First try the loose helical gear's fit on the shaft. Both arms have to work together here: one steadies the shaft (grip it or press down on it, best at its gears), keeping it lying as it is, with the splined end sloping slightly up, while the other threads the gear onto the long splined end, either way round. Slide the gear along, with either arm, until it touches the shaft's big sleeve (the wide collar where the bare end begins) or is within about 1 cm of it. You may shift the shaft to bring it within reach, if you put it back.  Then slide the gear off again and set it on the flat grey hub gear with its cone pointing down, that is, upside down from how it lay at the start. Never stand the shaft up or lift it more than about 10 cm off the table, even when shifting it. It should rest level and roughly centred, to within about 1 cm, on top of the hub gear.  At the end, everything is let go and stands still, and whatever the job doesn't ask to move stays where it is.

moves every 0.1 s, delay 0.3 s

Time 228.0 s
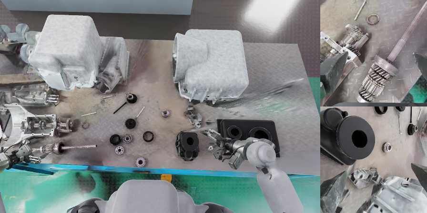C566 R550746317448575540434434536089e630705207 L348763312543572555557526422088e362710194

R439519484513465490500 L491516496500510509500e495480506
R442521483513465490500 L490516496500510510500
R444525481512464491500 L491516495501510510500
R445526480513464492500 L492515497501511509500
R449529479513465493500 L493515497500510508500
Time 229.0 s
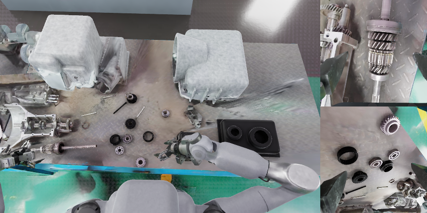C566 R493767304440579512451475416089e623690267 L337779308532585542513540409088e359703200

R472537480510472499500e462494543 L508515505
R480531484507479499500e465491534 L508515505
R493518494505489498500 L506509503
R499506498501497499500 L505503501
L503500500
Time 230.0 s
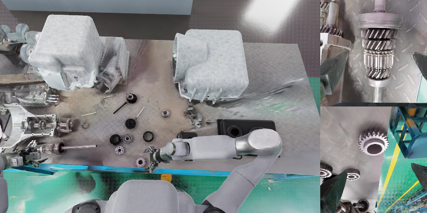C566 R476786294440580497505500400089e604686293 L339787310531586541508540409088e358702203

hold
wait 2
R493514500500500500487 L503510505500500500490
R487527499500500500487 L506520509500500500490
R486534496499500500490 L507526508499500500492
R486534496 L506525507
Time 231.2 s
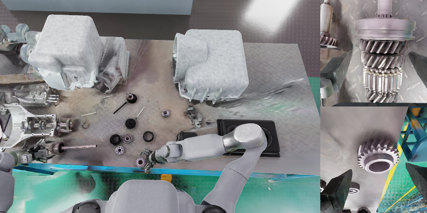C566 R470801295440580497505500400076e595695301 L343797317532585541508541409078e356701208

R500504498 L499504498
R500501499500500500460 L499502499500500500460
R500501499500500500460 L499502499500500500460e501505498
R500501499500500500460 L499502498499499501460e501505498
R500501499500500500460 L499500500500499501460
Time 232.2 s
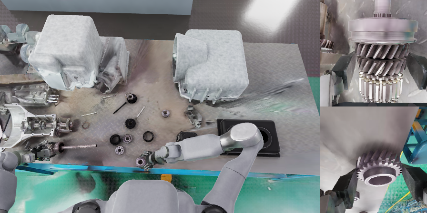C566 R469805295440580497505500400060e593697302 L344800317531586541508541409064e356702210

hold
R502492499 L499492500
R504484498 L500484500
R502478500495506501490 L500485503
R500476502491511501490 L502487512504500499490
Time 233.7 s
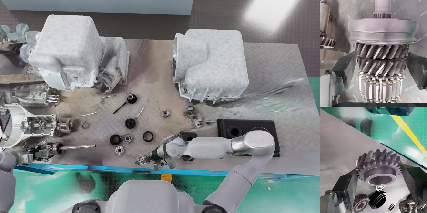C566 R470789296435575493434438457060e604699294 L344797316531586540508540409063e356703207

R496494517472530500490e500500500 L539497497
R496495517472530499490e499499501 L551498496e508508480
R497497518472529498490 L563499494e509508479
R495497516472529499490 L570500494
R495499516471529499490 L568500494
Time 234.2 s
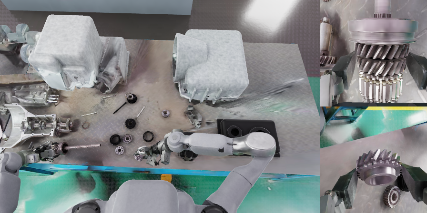C566 R468786302431571491430437534060e605701293 L356795315530586541510540409063e358704202

R495500514470528499490e497503502 L563501493
R495501515470528499490e496501503 L546504493
R497503515471528498490 L535506493
R497503513474525498490 L519508495
R497502511476521499490e497502503 L510510495
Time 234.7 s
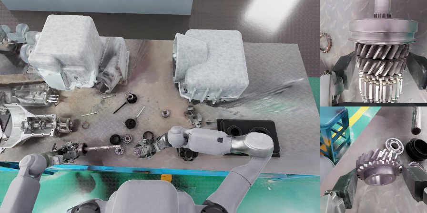C566 R466786307427567488463476590060e605704293 L386795313531586541509541409063e361705195

R497501510482516500490e495494505 L504512496
R500503509487512498490 L502512497
R500501505493507499490 L502509497
R499498504 L500507497
R498497503e495485506 L501506497
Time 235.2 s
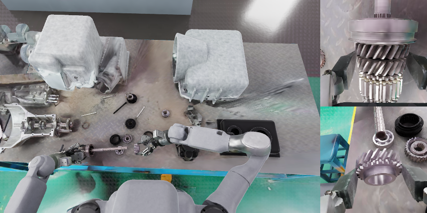C566 R465788311425565488499517599060e603705294 L391798312531586541509541409063e361705196

R498497503e494482507 L501506497
R501498503 L501505497
R500498503 L501504497
R500498502 L501504497
L501504497
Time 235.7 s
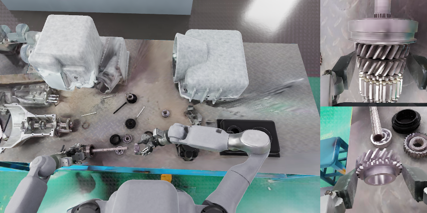C566 R465788312425565488499518598060e602703295 L391799312531586541509541409063e361705196

L501504497
L501503497
L501503497
L501503497
L501502497
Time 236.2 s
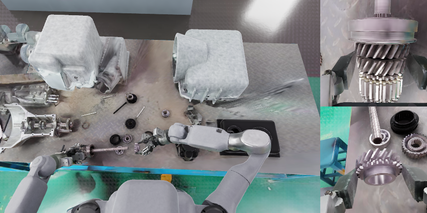C566 R465788312425565488500517598060e602702296 L391800313531585542509541409064e361705196

L501502497
R492501501 L501502497
R485502503 L500502497
R482502502 L500502498
R482502502e482496513 L500502498
R481503500e480495514 L500502498
R481504500 L500502498
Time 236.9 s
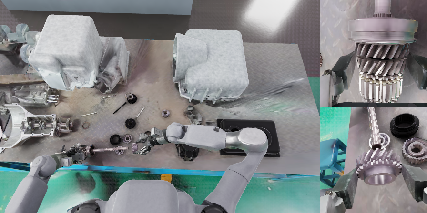C566 R460788313424565489500517599060e598702299 L391800313531585542509541409064e361705196

R479504499 L500501498
R477504499 L500501498
R471504498
R465505499e466501517
R461505498e462500517
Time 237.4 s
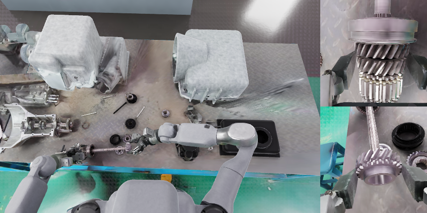C566 R450790313424565489500517599060e588702305 L391800313531585542509541409064e361705196

R463506498
R463506499
R462506498
R470504498
R478502498
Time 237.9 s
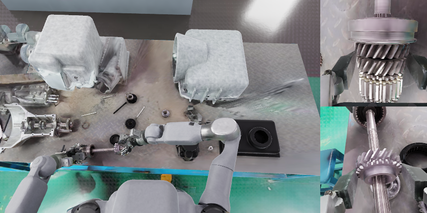C566 R432792313425565489500517598060e573704312 L391800312531585542509541409064e361705196

R489502500e488498503
R496501500e494496502
R501501502
hold
hold
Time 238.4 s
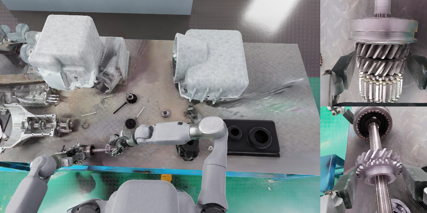C566 R422794312424564488500518598060e563707314 L391800312531585542509541409064e361705196

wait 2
R495500499
R490501498
R478503497
R469505497
R464504498
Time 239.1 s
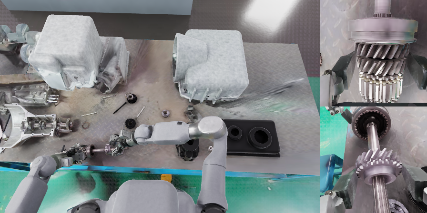C566 R421794312424565489500517599060e559707314 L391800312531585542509541409064e361705196

R464504498
R470504499
R476504499
R485503500
R489499498
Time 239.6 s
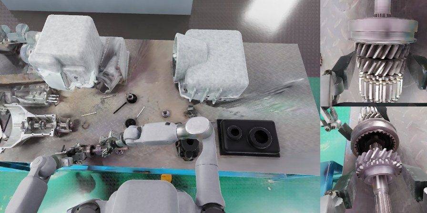C566 R405796311424564488500517599060e548712315 L391800312531585542509541409064e361705196

R494499498
R497499498
hold
hold
hold
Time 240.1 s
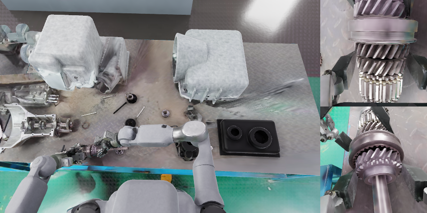C566 R401797311425565489500517598060e546720313 L391800312531585542509541409064e361705196

R509498499
R518497500
R534496502e527476504
R545494503e536468504
R553495504
R552494503
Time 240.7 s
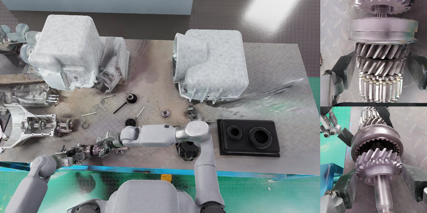C566 R407795311424563488500519598060e552718313 L391800312531585542509541409064e361705196

R551494501
R550494501e541476491
R550494501e540474489
R551493502
R552494503
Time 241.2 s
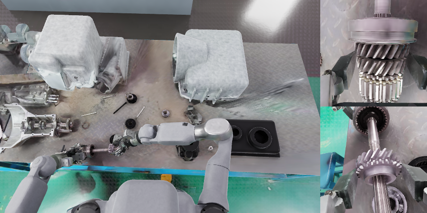C566 R432792312424564488500518598060e573707311 L391800312531585542509541409064e361705196

R551493503
R546493503 L500494500
R540491503499499501490 L500487500
R518487503497497504490 L499488503
R499484506495497507490 L498489510503500500490
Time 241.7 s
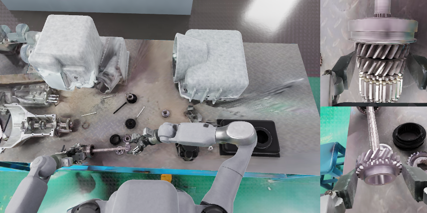C566 R456789313424564488500518598060e590699304 L391800311531586540508540409064e361705196

R487481508493496509490 L498489513504500501490
R483482509493496509490 L498489513504500501490
R481482509493496509490 L499489514504500500490
R480482508493495509490 L499489514504500500490
R480482508493495509490 L499490512504500500490
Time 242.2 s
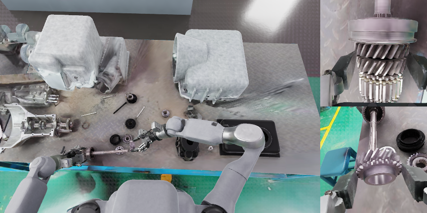C566 R457780315418553476489526596060e594699302 L391800308531587537508537407064e361705195

R480482509493495509490 L500492509503500500490
R480482508493496509490e476505512 L499494505
R480481508493496509490e474504512 L497495503
R482484507493495508490 L487495502
R481483509493495509490 L476495503
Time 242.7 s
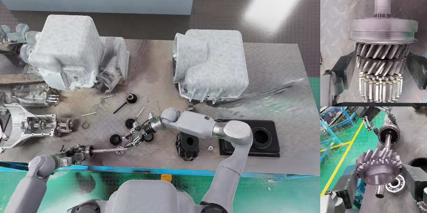C566 R446769317414533462475536590060e584704307 L391797311531586540508539408064e361705195

R480482508493495509490 L458497505
R479482508493496509490 L446498506
R480482508493496509490e468510508 L435499507
R481482508493495509490e465509507 L430499507
R489493505497497504490 L433499507
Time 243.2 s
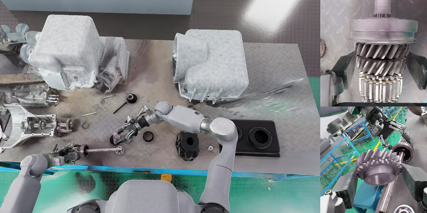C566 R437759320414514450460542581060e571709311 L378796312532586539507539408064e360705197

R495501504 L437498507
L452500506
L464502505
L481505502
Re497493502 L490507501
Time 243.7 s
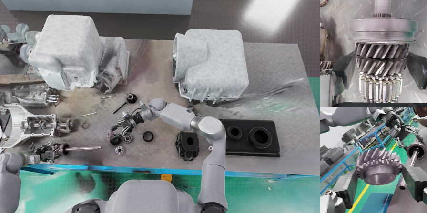C566 R432755322416505446453543577060e562712313 L348796315531586540507540408064e358704204

Re497493502 L496508502
L498508502
L498506501
L498504500e500505500
L499504500e501505499
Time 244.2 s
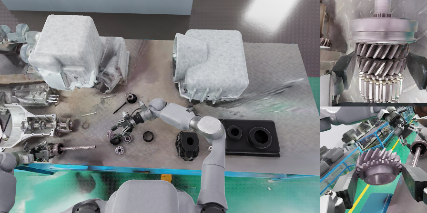C566 R432755321416505446453543577060e562711314 L343799315531586540508540409064e356704208

L499505499
L498504498
L498504497
L498504496
L498504496
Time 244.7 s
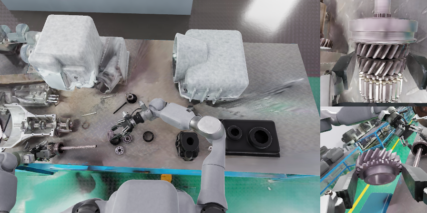C566 R432755322416504446453543577060e562711314 L344800316531586541508541409064e356705208

L498504496
L498504496
L498504497
L499504497
L499503496
L499503496499500500514
L499503497
L499502497499500500513
L501502497499500500507
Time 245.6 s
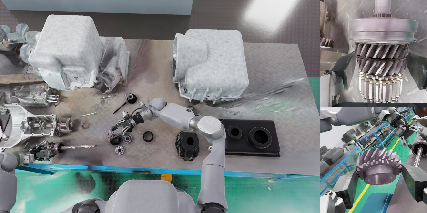C566 R432755322416504446453543577060e561711314 L343800317532585541508541409064e356705208

L499497496
L498492495
L493481491
L491472487
L497467489502502499500
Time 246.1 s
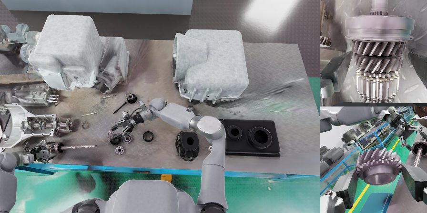C566 R432755322416504446453543577060e561711314 L342799315531586540508540409078e357705207

L506466492503504498500
L526468498504507496500
L542470504505510494500
L553472506506513494500
L554473506506514494500
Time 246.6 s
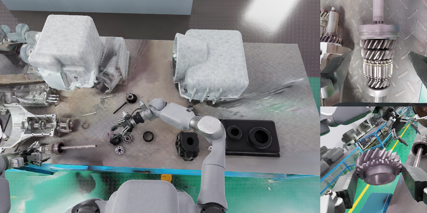C566 R432755322416504446453543577060e561711314 L345784310537583541505543410078e359707201

L555473506506514493500
L554472507506513493500
L555472507506513493500
L555472507506514493500
L555473507506514493500
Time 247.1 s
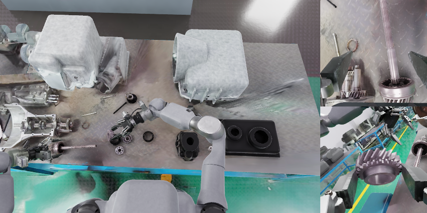C566 R432755322416504446453543577060e561711314 L372769313556573539491552415078e359707200

L555473507506513493500
L555473506506513493500
L555473506506514493500
L553475505506513494500
L551478505506512494500
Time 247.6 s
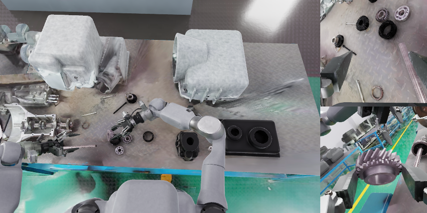C566 R432755322416504446453543577060e561711314 L401755317574560531480563425078e357707205

L540491504503508496500
L529503504501504498500
L514506501
L505503499
hold
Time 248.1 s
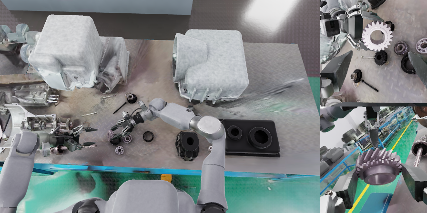C566 R432755322416504446453543577060e561711314 L423747320583551523474571434078e355706212

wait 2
L509505502
L518510504
L523512503
L523512503
L517509501
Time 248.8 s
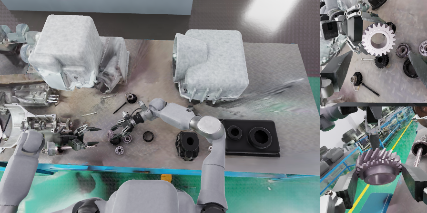C566 R432755322416504446453543577060e561711314 L427750322583551523474571434078e354705215

L511507500
L507506501
L508506500e500504503
L505504499e500506501
L502500500
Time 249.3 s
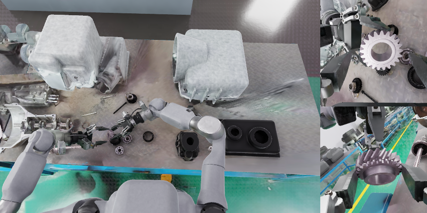C566 R432755322416504446453543577060e561711314 L435754323583551522474571434078e354704218

L500500500500499500460
L500501500500499500460
L500500500500500500460
L500500500500500500460
L500500500500500500460
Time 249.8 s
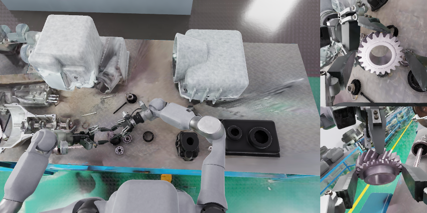C566 R432755322416504446453543577060e561711314 L436755323583551523474571434060e354705219

L500500500500500500460
R500500500500500500525
R500500500500500500525
R500500500500500500522
R501501500500500500509
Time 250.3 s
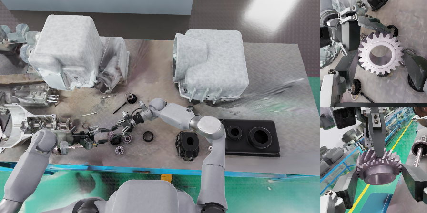C566 R432755322416504446453543577061e561711314 L436755323583551522474571434060e354705218

R506501503 L495496499
R512501507 L490493498
R528500515 L491496501499499504490
R541500521 L495501503498499509490
R551501520 L505511506496500516490
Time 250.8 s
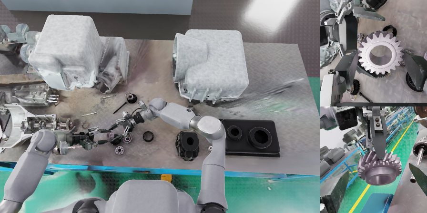C566 R434754322416503446452543577084e564710313 L434754322583552522474570434060e354705219

R556501514 L512519509494499522490
R560500505 L517521509493500524490
R561499500 L517521508493500524490
R562498498 L515522509493500524490
R562498498 L515523509493500524490
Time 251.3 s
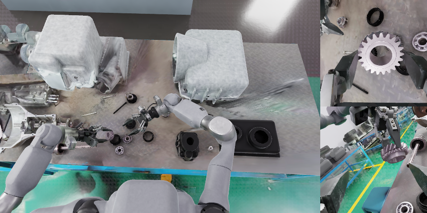C566 R459753329416504446452542577084e576708310 L435763326561577518457552426060e353700231

R548499499 L514524509492499524490
R533500499 L513526507492499524490
R515498499 L511526509493499523490e540464577
R505498500 L510525509493499522490e549467573
L503522507495499515490
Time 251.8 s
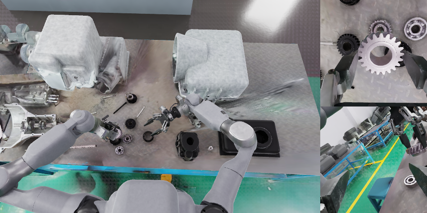C566 R485753328416506447454543578084e592706302 L442775331522597507444519420060e360687264

L501520504498500507490
R501501499 L498513500
L499505499
hold
hold
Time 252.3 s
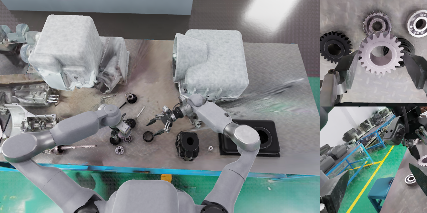C566 R486752328415505447454542578084e596709300 L445785333500600500442500419060e374678288

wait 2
R500500500500500500500 L504506498
L509512496
L511515493
L511515493
L508514494
L506513496
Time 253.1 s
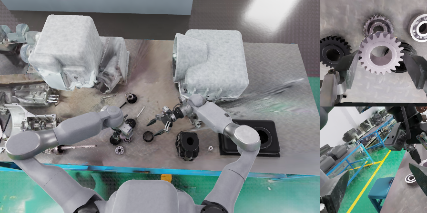C566 R486752327415505447454543578084e596709300 L448789332500600501442501418060e376680290

L503513497
L501512499
L500508500
L500504500
L500503500
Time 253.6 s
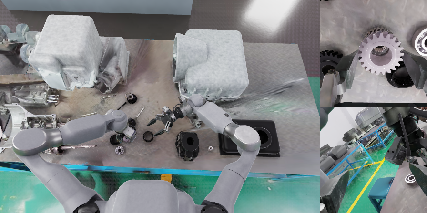C566 R486752327415505447454543578084e596709300 L450795331500600500442500418060e378682293

L500503500
L500502500
hold
hold
hold
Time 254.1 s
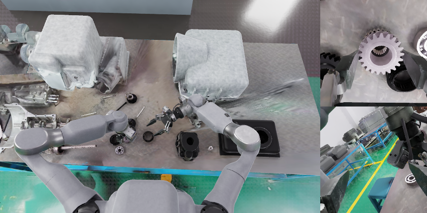C566 R486752327415505447454543578084e596709300 L450797331500600500442500418060e378683293

L500500500500500500518
L500500500500500500518
L500500500500500500515
L500500500500500500506
L500493500
L500485500
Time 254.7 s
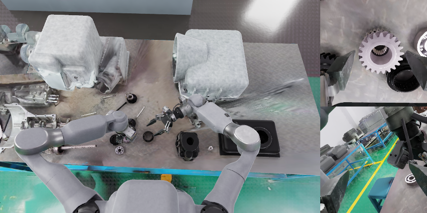C566 R486752327415505447454543578084e596709300 L450797331500600500442500418075e378682293

L501469500
L501458500
L502452502
L501453501
L501472501
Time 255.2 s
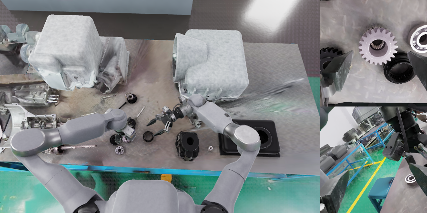C566 R486752327415505447454543578084e596709300 L450786331499600500442499418075e377679291

L501490501e501489496
Le502493499
hold
hold
hold
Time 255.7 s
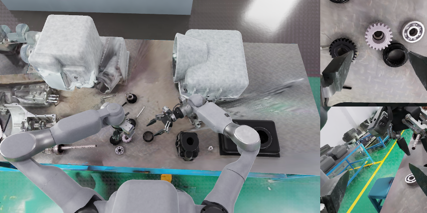C566 R486752327415505447454543578084e596709300 L450774331500600501442500418075e376673288

hold
hold
hold
hold
hold
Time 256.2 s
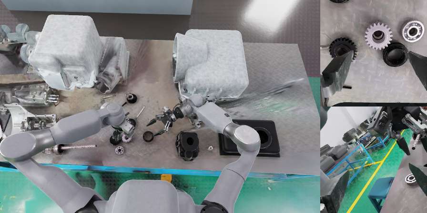C566 R486752327415505447454543578084e596709300 L450774331500600501442500418075e376672288

hold
hold
hold
hold
hold
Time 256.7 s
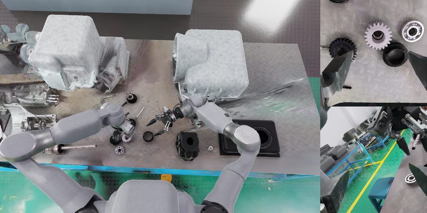C566 R486752327415505447454543578084e596709300 L450774331500600501442500418075e376672288

done
